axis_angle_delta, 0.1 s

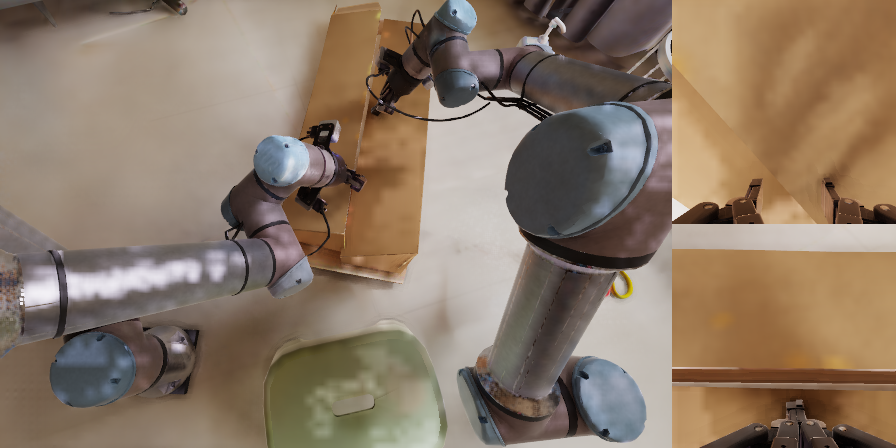R 679 -74 81, 5 41 -91, 99 -13 -1, 0. L 450 -6 118, 43 -38 -82, 60 80 -7, 50. Camera 76 1 756, 35 4 -94, 5 -100 -2

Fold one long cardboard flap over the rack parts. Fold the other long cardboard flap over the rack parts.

left position: -0.2 -0.5 -1.2; rotation: 0.68 -0.70 -0.19 2.2; gripper: 5.0
